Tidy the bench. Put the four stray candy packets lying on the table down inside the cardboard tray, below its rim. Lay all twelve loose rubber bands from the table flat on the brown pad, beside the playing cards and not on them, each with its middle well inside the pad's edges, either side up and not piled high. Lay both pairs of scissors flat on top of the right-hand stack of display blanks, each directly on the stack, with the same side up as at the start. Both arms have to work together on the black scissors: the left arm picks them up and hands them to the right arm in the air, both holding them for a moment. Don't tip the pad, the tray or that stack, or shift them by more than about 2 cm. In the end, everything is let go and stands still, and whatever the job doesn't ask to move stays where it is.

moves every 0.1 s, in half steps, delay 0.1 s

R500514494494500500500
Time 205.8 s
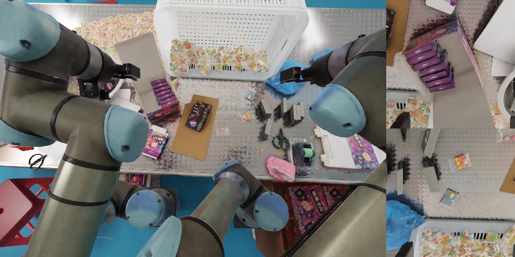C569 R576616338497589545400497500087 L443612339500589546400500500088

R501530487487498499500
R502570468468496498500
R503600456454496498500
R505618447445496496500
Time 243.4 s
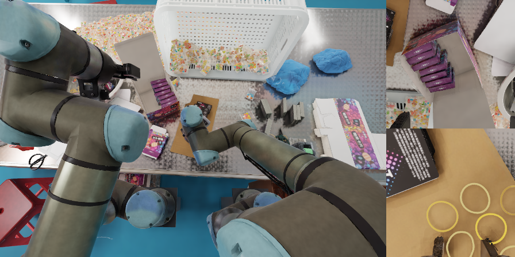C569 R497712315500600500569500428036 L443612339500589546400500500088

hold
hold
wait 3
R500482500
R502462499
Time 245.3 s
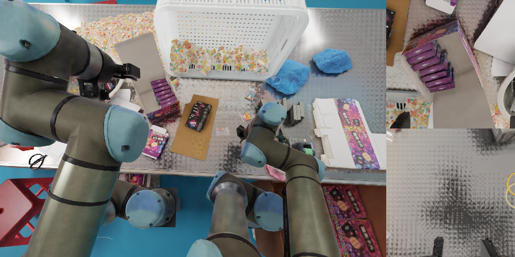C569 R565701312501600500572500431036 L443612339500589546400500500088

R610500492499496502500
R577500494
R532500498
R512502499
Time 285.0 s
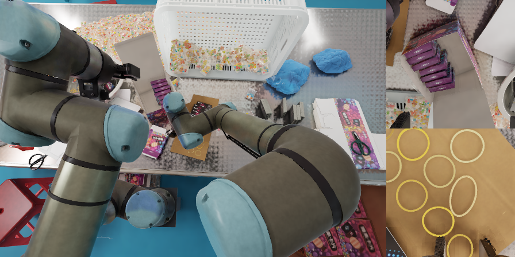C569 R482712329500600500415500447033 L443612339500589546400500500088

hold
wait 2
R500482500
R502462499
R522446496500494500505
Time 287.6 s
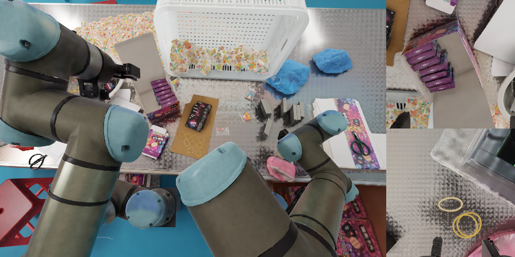C569 R601701305500600500546500411038 L443612339500589546400500500088

R515500496
R500500500
hold
hold
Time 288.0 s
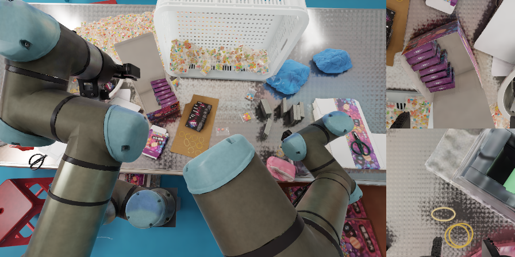C569 R603701304500600500547500412038 L443612339500589546400500500088

R500514500
R502526499
R500546500
R500552500
R500548500
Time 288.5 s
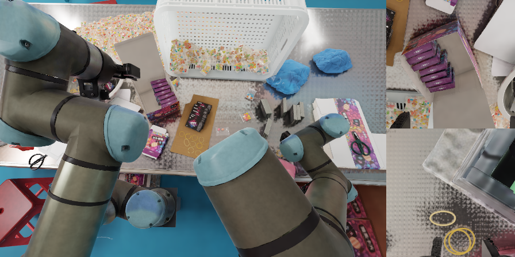C569 R604708304500600500547500412038 L443612339500589546400500500088

R500536500
R499522498
R498514499
R499506498
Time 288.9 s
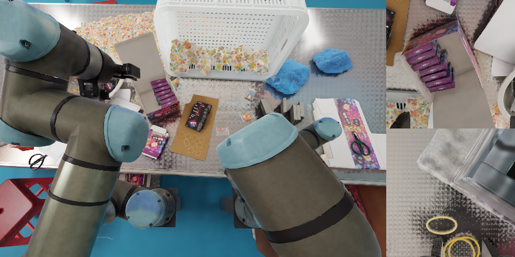C569 R604713304500600500547500412038 L443612339500589546400500500088

hold
hold
hold
hold
R500500500500500500481
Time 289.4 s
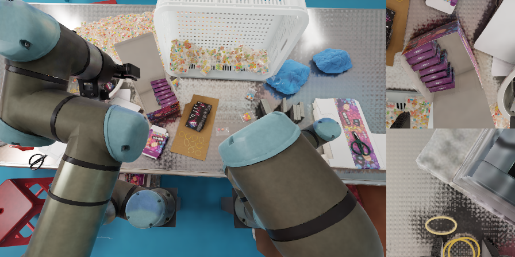C569 R604713304500600500547500412038 L443612339500589546400500500088

R500500500500500500481
R500500500500500500481
hold
hold
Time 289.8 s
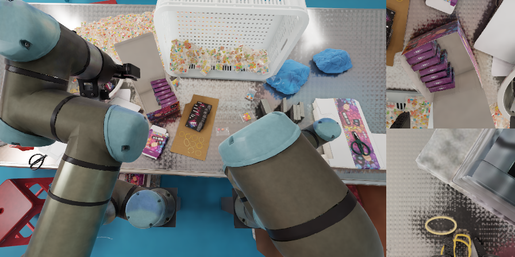C569 R604713304500600500547500412019 L443612339500589546400500500088

hold
hold
R500476500
R500452500
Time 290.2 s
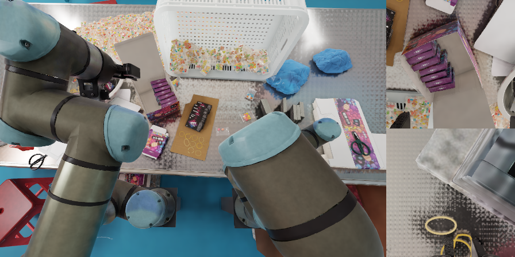C569 R603713304499600500547500412018 L443612339500589546400500500088

R502432501
R502432501
R502456501
R501480502
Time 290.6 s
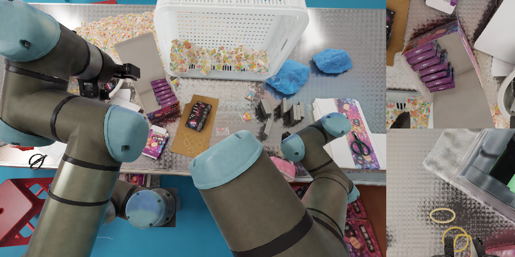C569 R604701304500600500547500412018 L443612339500589546400500500088

hold
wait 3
R482500501
R465500501
R416502503
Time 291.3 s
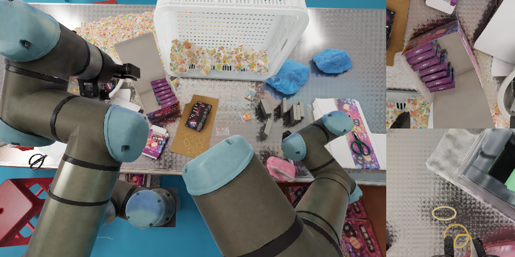C569 R601701304500600500547500412018 L443612339500589546400500500088

R384502505500498500500
R353502507
R351500506
R344500505
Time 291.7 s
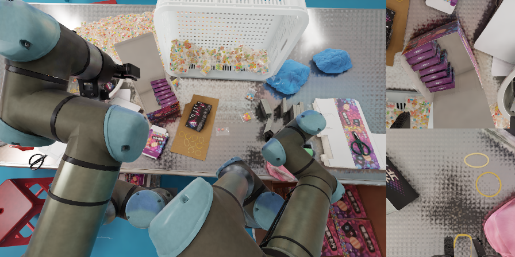C569 R577702306500600500548500412018 L443612339500589546400500500088

R344500505500498500500
R342502506
R342502506
R345502507
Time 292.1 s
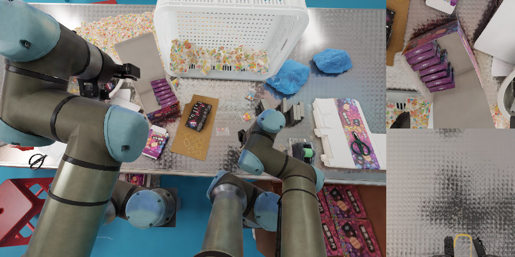C569 R545702307500600500548500413018 L443612339500589546400500500088

R345500507500498500500
R345502507
R345500507
R345502507
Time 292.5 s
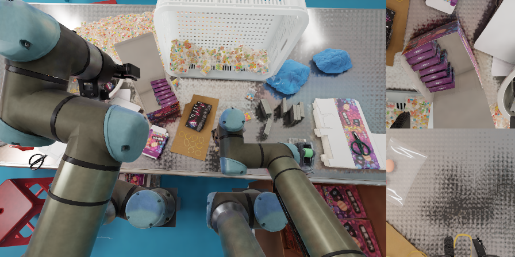C569 R520702308500600500549500413018 L443612339500589546400500500088

R345500507500498500500
R353502505
R363502507
R408524503
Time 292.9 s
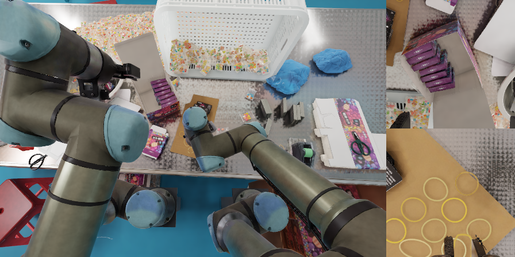C569 R493702309500600500550500413018 L443612339500589546400500500088

R445546504
R484556500
R492548500
R499528498500500500518
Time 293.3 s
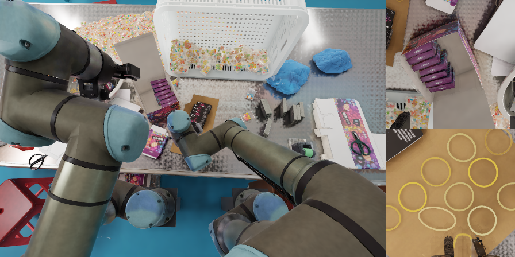C569 R486711310500600500550500413019 L443612339500589546400500500088

R499512498500500500518
R500500500500500500518
R500500500500500500506
hold
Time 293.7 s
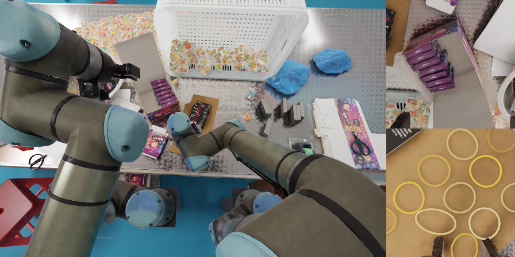C569 R486712309500600500550500413036 L443612339500589546400500500088

hold
hold
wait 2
R502480499
R502460499
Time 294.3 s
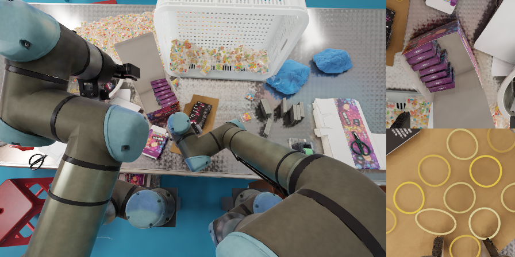C569 R486712309500600499550500413037 L443612339500589546400500500088

R533444500
R564446500
R617466496500498500500
R644486496
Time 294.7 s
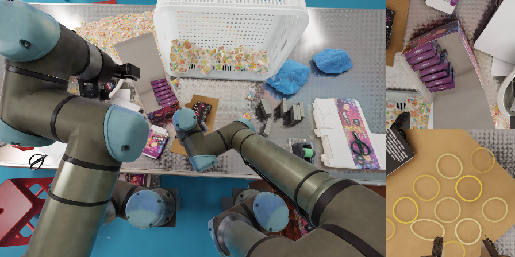C569 R496702309500600500550500414037 L443612339500589546400500500088

R663500493
R661498493
R661498493502498499500
R662498495
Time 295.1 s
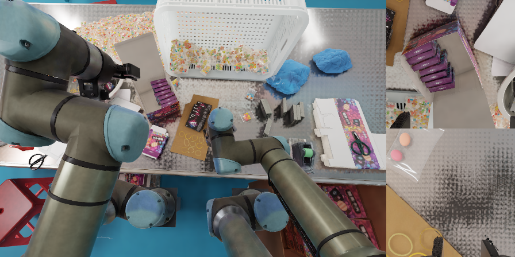C569 R526702308500600500551500414037 L443612339500589546400500500088

R661500493
R663500493
R663500493500498500500
R661500493
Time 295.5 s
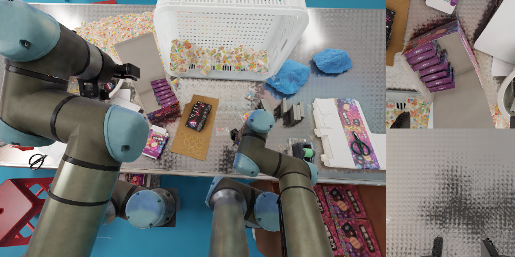C569 R560702307501600500552500415037 L443612339500589546400500500088

R660500494
R661500493501498502500
R660498496
R654498495
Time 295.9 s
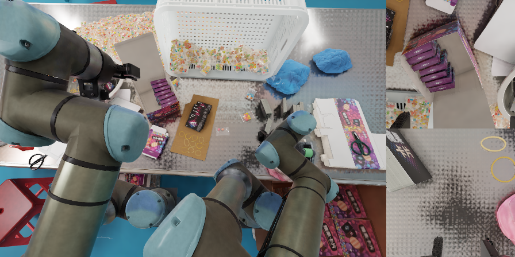C569 R589702305500600500553500415037 L443612339500589546400500500088

R612498496
R578500496
R535500499
R517500502
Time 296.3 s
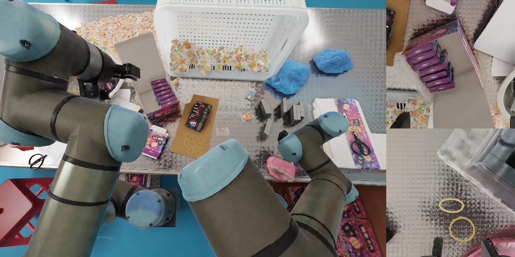C569 R602702305500600500553501415037 L443612339500589546400500500088

hold
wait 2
R498512501499490498500
R496526501499482498500
R494546500498484501500
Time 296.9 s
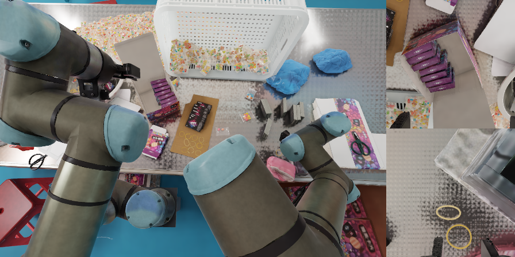C569 R602704305501600500557500418037 L443612339500589546400500500088

R496554499
R496550499
R498536499
R498520499
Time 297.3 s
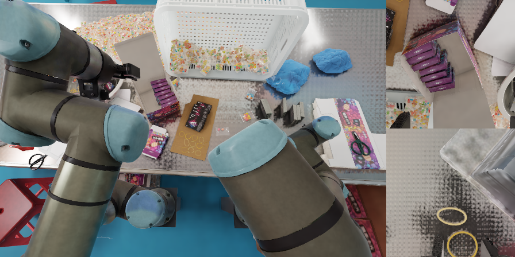C569 R602712305500600500560500420037 L443612339500589546400500500088

R499514498
R499506498
R499504498
hold
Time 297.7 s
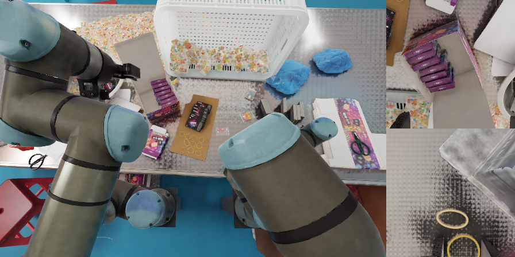C569 R602714305500600500560500420037 L443612339500589546400500500088

hold
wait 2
R500500500500500500482
R500500500500500500482
R500500500500500500483
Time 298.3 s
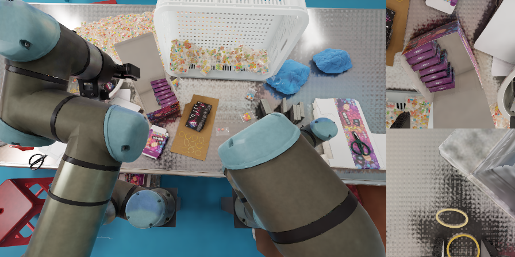C569 R602714305500600500560500420021 L443612339500589546400500500088

hold
hold
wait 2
R500476500
R500452500
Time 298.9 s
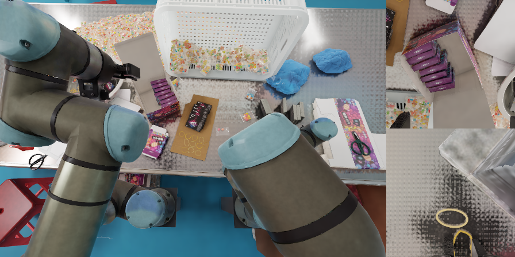C569 R601713305499600500560500420019 L443612339500589546400500500088

R502432501
R500434500
R500458500
R500480500
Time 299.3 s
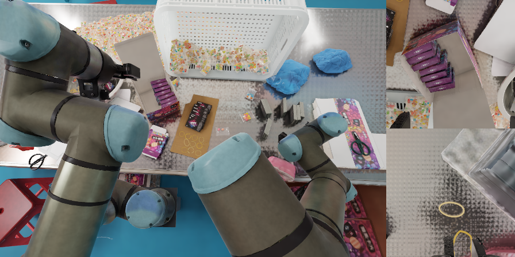C569 R601702305500600500560500420019 L443612339500589546400500500088

R502500501
hold
R482500503
R462498506500502500500
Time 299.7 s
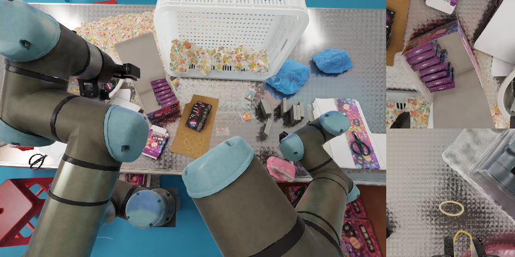C569 R601702305500600500560500420019 L443612339500589546400500500088

R412500511500504500500
R378500515500506500500
R348502519500506500500
R344500520500506500500
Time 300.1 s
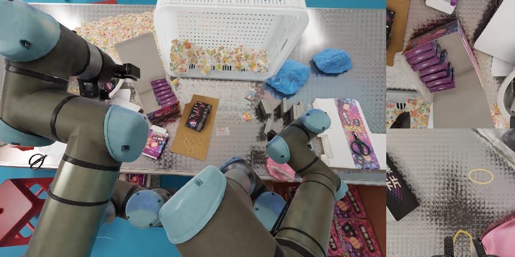C569 R578702308500600500557500418019 L443612339500589546400500500088

R340502519500506500500
R337500518500506500500
R338502519500506500500
R340500521500506500500
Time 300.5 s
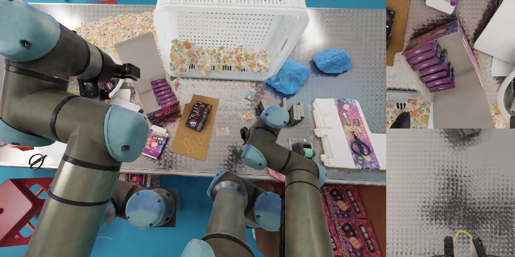C569 R549702311500600500553500415019 L443612339500589546400500500088

R340502521500506500500
R340500519500508500500
R340502519500506500500
R340500521500506500500
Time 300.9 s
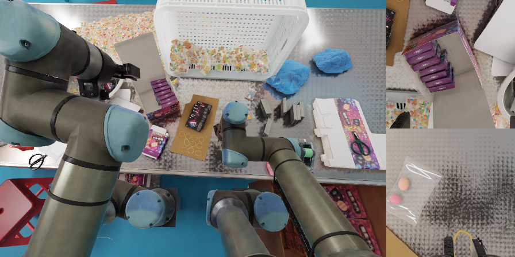C569 R519702315500600500550500413019 L443612339500589546400500500088

R340502519500506500500
R340500519500508500500
R347502517500506500500
R356502519500506500500
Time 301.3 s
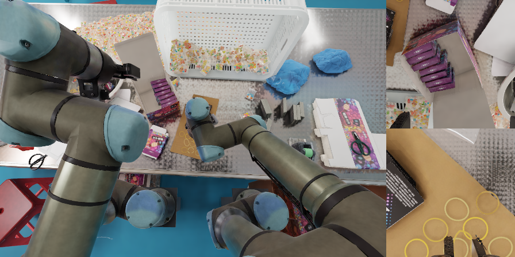C569 R491702319500600500546500411019 L443612339500589546400500500088

R400524512
R436544508
R478556502
R490552501
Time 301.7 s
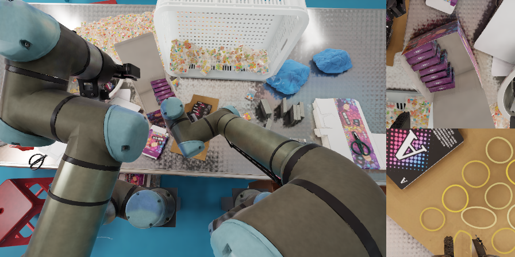C569 R480708320500600500545500411019 L443612339500589546400500500088

R499530498500500500516
R501514498500500500517
R499500498500500500516
R500500500
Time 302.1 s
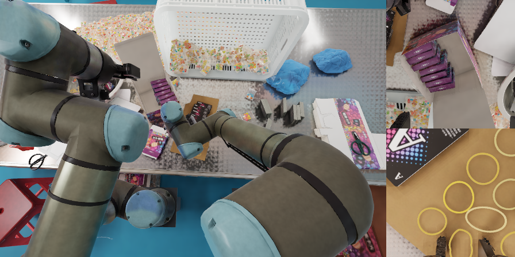C569 R480712320500600500545500411036 L443612339500589546400500500088

hold
hold
hold
hold
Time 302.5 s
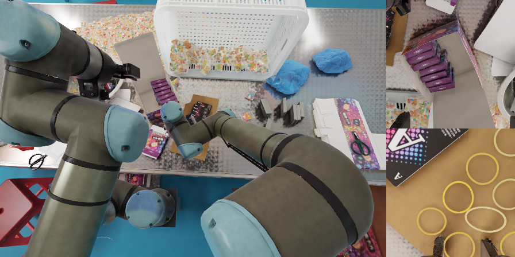C569 R480712320500600500545500411036 L443612339500589546400500500088

hold
R500482500
R500464500
R518430499
R536410497
R585426494500502500500
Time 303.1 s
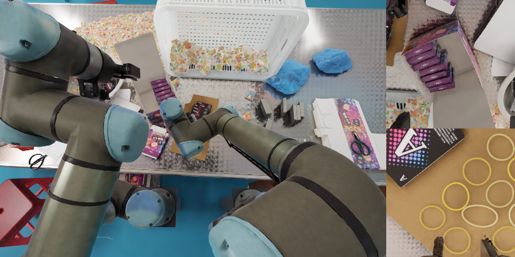C569 R483702320500600500545500411036 L443612339500589546400500500088

R618458492500504500500
R650490490500506500500
R652496489
R654500489500504500500
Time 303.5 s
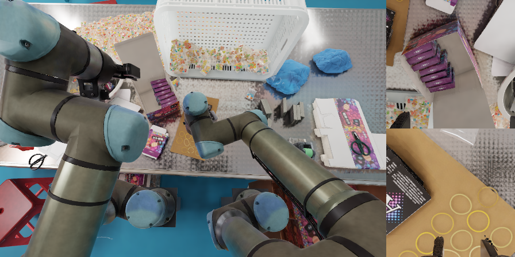C569 R507696318500600500543500410036 L443612339500589546400500500088

R656502488500504500500
R654500489500506500500
R654502487
R654500487498506501500
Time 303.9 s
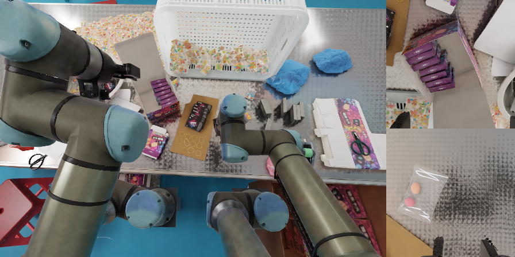C569 R535696316500600500540500408036 L443612339500589546400500500088

R654502487
R654500489500506500500
R654502487
R654502489500506500500
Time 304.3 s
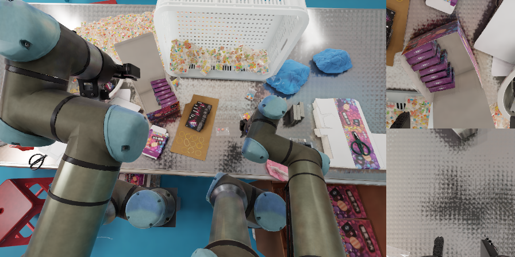C569 R567696314501600500537500407036 L443612339500589546400500500088

R654502487
R654500489501506502500
R656500488
R632506492500504500500
